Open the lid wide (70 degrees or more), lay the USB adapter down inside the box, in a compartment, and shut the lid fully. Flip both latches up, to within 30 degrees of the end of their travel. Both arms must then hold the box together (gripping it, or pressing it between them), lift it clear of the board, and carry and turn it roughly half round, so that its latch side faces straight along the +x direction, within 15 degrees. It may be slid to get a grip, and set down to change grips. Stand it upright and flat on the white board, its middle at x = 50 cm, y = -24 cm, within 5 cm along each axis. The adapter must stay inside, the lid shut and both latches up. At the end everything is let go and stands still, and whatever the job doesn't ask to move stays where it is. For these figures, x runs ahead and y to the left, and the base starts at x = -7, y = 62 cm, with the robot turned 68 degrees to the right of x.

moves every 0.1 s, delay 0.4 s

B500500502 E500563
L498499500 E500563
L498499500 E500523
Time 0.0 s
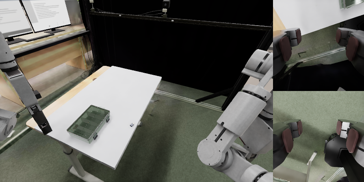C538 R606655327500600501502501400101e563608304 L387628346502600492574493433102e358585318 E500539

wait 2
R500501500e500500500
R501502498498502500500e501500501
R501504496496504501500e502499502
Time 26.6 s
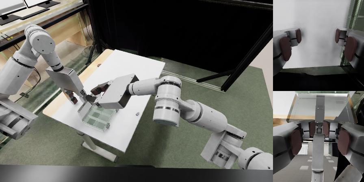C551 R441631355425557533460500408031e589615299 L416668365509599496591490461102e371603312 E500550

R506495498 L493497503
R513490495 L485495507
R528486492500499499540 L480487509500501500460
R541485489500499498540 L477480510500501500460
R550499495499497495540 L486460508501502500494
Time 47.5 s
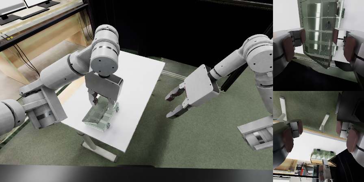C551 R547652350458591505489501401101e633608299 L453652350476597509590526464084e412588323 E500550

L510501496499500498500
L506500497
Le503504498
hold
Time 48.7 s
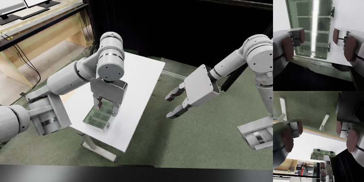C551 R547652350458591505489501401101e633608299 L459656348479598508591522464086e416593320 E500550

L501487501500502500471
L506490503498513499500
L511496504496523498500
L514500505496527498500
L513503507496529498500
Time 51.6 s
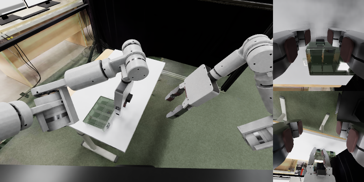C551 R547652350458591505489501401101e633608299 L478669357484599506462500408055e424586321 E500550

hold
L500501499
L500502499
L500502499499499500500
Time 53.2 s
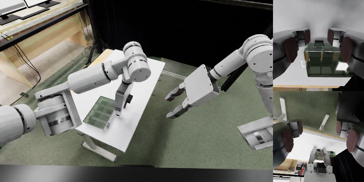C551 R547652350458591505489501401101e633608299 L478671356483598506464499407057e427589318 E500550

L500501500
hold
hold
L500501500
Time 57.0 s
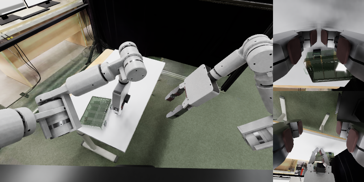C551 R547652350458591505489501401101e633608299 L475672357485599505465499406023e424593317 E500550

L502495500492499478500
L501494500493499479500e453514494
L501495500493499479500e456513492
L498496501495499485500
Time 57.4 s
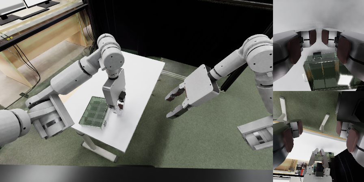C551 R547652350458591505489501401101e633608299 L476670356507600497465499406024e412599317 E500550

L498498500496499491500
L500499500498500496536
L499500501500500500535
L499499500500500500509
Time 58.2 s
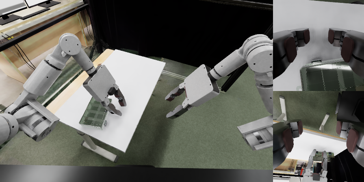C551 R547652350458591505489501401101e633608299 L478667356543589483465499406059e393606314 E500550

L499505501511501531500
L499504501511501529500
L499504501510501526500e558474500
L500502501505501514467
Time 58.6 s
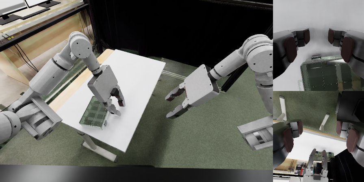C551 R547652350458591505489501401101e633608299 L476669356525596490466499406060e400602316 E500550

L500500500501501503467
L498501501
L499501501
hold
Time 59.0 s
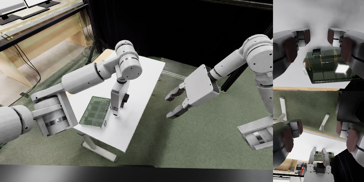C551 R548652350458591505489501401101e633608299 L476671357486599505465500406042e422592319 E500550

L499501500e503507496
Le503508495
L500501498
L501500499498500495500
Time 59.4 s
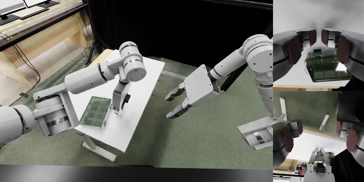C551 R547652350458591505489501401101e633608299 L475671357484599505465500406024e424591319 E500550

L501499500497500491500
L500497500495500485500
L501497499493500480500
L501496500492499479500
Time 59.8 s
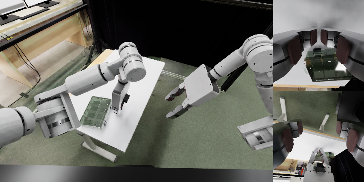C551 R547652350458591505489501401101e633608299 L475672357485599505465500406022e423593318 E500550

L502496499492499479500
L501495500492498479500e456515492
L500494500492499479500e459514490
L498494501493499479500
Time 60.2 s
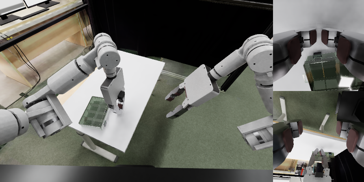C551 R547652350458591505489501401101e633608299 L476670356510599496464499407024e409599318 E500550

L499495500493499479500
L498496500493499483500
L498497501494499487500
L497499501497499493536
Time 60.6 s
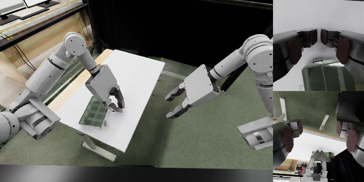C551 R547652350458591505489501401101e633608299 L478667356541590484464500407022e393605315 E500550

L498501500499499499535
L499500500500500500509
hold
L497495500
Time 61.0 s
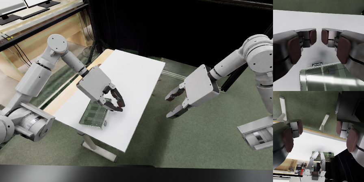C551 R547652350458591505489501401101e633608299 L479665356561576476464500407037e385609311 E500550

L496489501500500501500
L495484502501500502500
L494482502
L497490502
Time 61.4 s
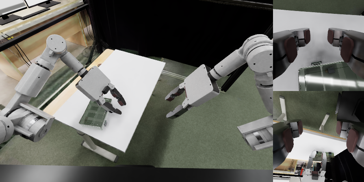C551 R547652350458591505489501401101e633608299 L478664356562575476465499407058e385609311 E500550

L499498501
hold
L499501500
L498502500
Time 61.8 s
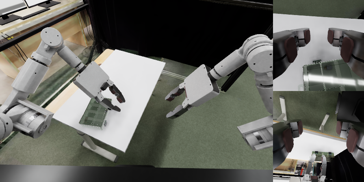C551 R547652350458591505489501401101e633608299 L477657356561576477464500407057e385606313 E500550

L499502500
hold
hold
hold
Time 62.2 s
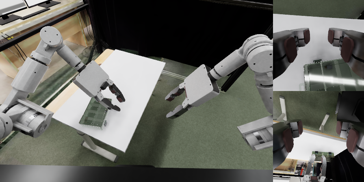C551 R547652350458591505489501401101e633608299 L477657357561576477464500407059e385606313 E500550

hold
hold
hold
hold
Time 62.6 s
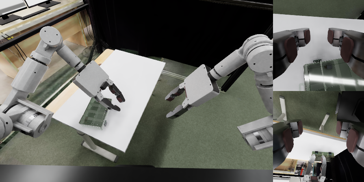C551 R547652350458591505489501401101e633608299 L477657357561576477464500407059e385606313 E500550

hold
hold
hold
hold
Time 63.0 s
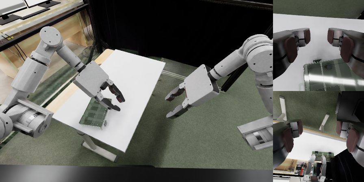C551 R547652350458591505489501401101e633608299 L477657357561576477465500407057e385606313 E500550

hold
hold
hold
hold
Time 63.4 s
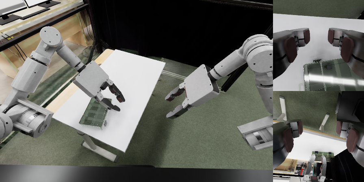C551 R547652350458591505489501401101e633608299 L477657357561576477465500407059e385606313 E500550

hold
hold
hold
hold
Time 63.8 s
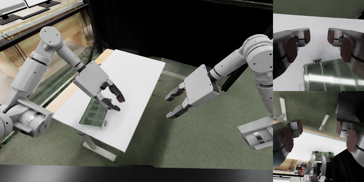C551 R547652350458591505489501401101e633608299 L477657357561576477465500407059e385606313 E500550

hold
hold
hold
hold
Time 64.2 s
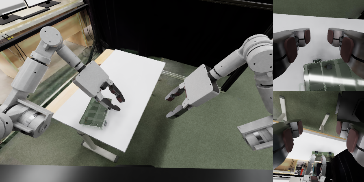C551 R547652350458591505489501401101e633608299 L477657357561576477465500407057e385606313 E500550

hold
hold
hold
L499500501501498505500
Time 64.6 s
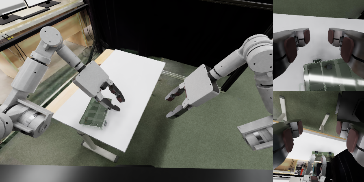C551 R547652350458591505489501401101e633608299 L477657357561576477465500407059e385606313 E500550

L498500502502497509500
L496500503505497517500
L495500505507495524500
L496500506508495527500
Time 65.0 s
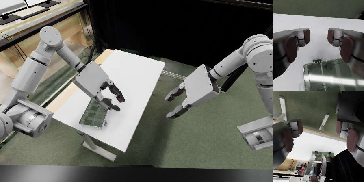C551 R547652350458591505489501401101e633608299 L476657357559577478466499406059e385605313 E500550

L496500506508495528500
L496503505507496526500
L496508504506496523500
L495514503505498519500e533481504
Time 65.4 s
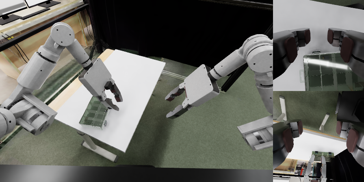C551 R547652350458591505489501401101e633608299 L474658358536593488473497404057e393600318 E500550

L496519501504500516500e528488500
L494520502503500512500
L496518501501500508500
L498510500500500504500
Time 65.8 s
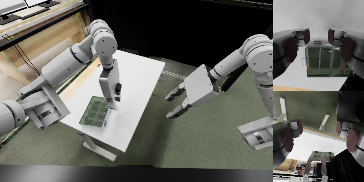C551 R547652350458591505489501401101e633608299 L471662360500600499481499402059e411589322 E500550

L499502499
hold
hold
hold
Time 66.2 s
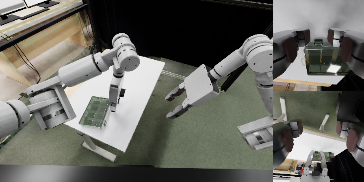C551 R547652350458591505489501401101e633608299 L468669361483599502482499402059e419586322 E500550

hold
hold
hold
hold
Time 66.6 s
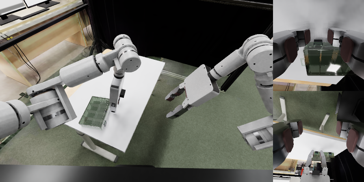C551 R547652350458591505489501401101e633608299 L468669361483598502482499402057e420586322 E500550

hold
hold
L497502501
L493504502
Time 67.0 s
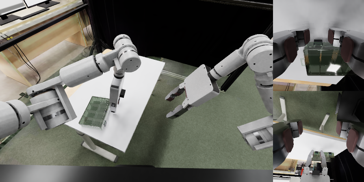C551 R547652350458591505489501401101e633608299 L468669361483598502482499402059e420586322 E500550

L492504502
L491505502e497511496
L494503501501499500465e500511495
L498503499500499500466
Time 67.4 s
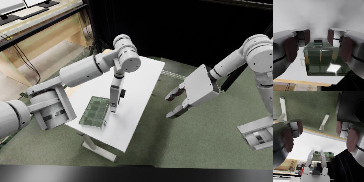C551 R547652350458591505489501401101e633608299 L468670361483599502481499402059e419587322 E500550

L499502500
L499501500
hold
hold
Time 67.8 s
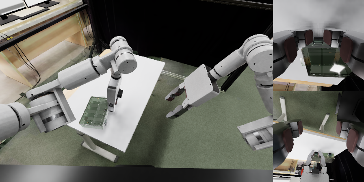C551 R547652350458591505489501401101e633608299 L465671363483598503482500402024e418590321 E500550

L500501500e503506497
Le503506496
L501500499499500495500
L500498500499500490500
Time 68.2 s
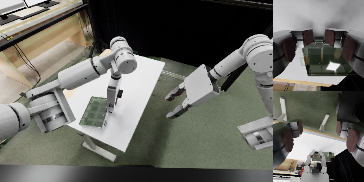C551 R547652350458591505489501401101e633608299 L464672362483598503482500402024e417590321 E500550

L501498500498500484500
L501498500496500479500
L500496500496499478500
L501495501496499478500
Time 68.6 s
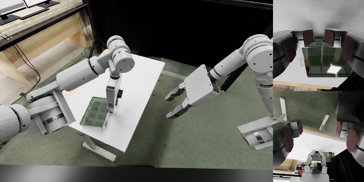C551 R547652350458591505489501401101e633608299 L466671362488599502482500402024e415593320 E500550

L501496501496499478500e458521484
L501495500496499478500
L497497501498499486536
L496500501499499494536
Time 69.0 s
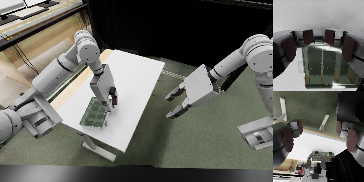C551 R547652350458591505489501401101e633608299 L467669362519598496481500402024e397602317 E500550

L498500501499499498509
L498500501
hold
hold
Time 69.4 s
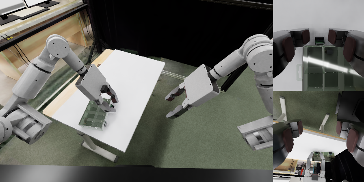C551 R547652350458591505489501401101e633608299 L467668361543590492482500402056e384609311 E500550

L497503502502500512500
L495505502504500523500
L498504502506501529500
L498505502507501532500
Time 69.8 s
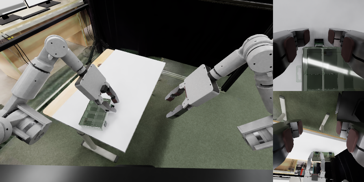C551 R547652350458591505489501401101e633608299 L468667361545589491481500402059e385608311 E500550

L498504501506502529500
L498504501504501524500
L498502502502500513466
L500500501501501503465
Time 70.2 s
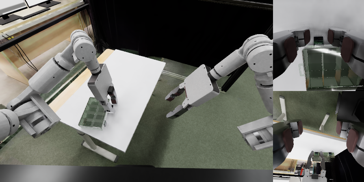C551 R548652350458591505489501401101e633608299 L465670362511599497483499401057e399600318 E500550

L498501500
L498501500500500500507
hold
L499501501
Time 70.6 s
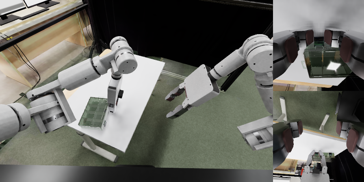C551 R547652350458591505489501401101e633608299 L466672362484599503481500402024e418590320 E500550

Le504505497
Le504505496
L502500499499500494500
L502498499498500489500
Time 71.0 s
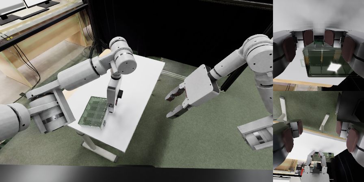C551 R547652350458591505489501401101e633608299 L465672362483599503481500402024e417591320 E500550

L500497500497500484500
L501497500496499479500
L501497501496499478500
L501496501496499478500
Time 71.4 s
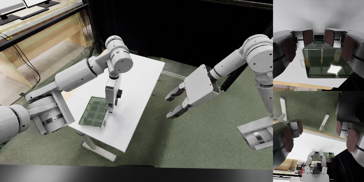C551 R547652350458591505489501401101e633608299 L465671362489599502481500402024e414594320 E500550

L500495501497499479500
L499496500497499479500e462521480
L499496500496499478500e465519479
L497495502496499478500
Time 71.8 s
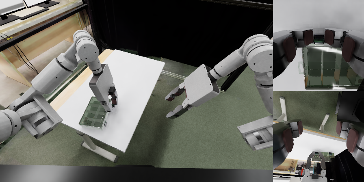C551 R547652350458591505489501401101e633608299 L467669362520598496481499402024e396602316 E500550

L496495503497498483500
L496499501497499487500
L497501500498500493536
L497502501499499499536
